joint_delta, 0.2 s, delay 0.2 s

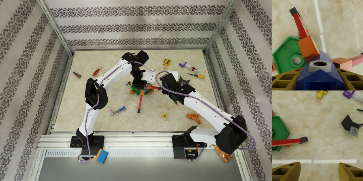R joints 35 68 54 -43 28 30, 283 -198 186, 66 -9 -75, -6 -100 7, 48. L joints -38 127 123 -76 17 60, 321 -35 156, -7 -33 -94, -98 21 0, 38. Camera -173 -11 966, 49 2 -87, 0 -100 -2

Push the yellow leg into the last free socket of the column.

R500500500500500500501 L503484434550500499462
